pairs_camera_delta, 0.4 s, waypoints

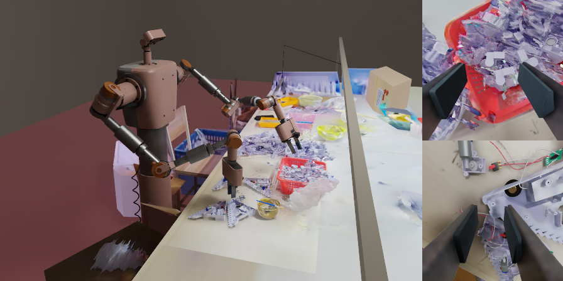R 96 246 1748, 1 92 38, 38 35 -85, 27. L 452 46 1997, 43 90 4, -66 34 -67, 55. Camera 895, 0 -94 -34

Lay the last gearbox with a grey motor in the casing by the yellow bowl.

R: position x=+55 y=-15 z=+60 rotation rx=-2.0 ry=-0.2 rz=+0.3 grip=+1 | L: position x=+0 y=+0 z=+0 grip=+1
